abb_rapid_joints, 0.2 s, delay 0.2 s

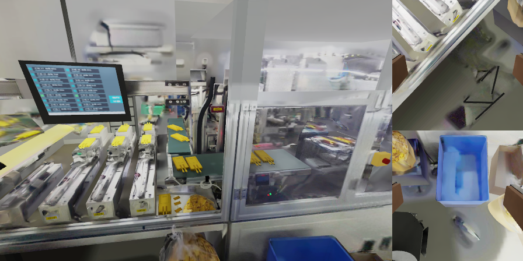R joints 115 35 -30 -114 -35 -109 -125, 243 -537 620, 56 2 -83, 3 -100 0, 74. L joints -23 54 -44 -112 -97 127 -36, 495 460 556, 55 -1 -84, -53 -77 -34, 74. Torso joints 479. Base. Head 0 19. Camera 115 -1 749, 94 0 -33, 0 -100 1
T_ROB_R: MoveAbsJ [114.8,35.1,-30.3,-113.7,-34.7,-108.6,-124.8], vmax, fine, tool0;
T_ROB_R: g_MoveTo 74.0;
T_ROB_L: MoveAbsJ [-23.4,53.8,-43.7,-111.7,-97.3,127.3,-35.7], vmax, fine, tool0;
T_ROB_L: g_MoveTo 74.0;
Set_torso [478.8];
Set_base [0.0,0.0,0.0];
Set_head [0.0,18.9];

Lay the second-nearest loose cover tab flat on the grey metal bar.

Set_base [18.4,0.5,-2.3];
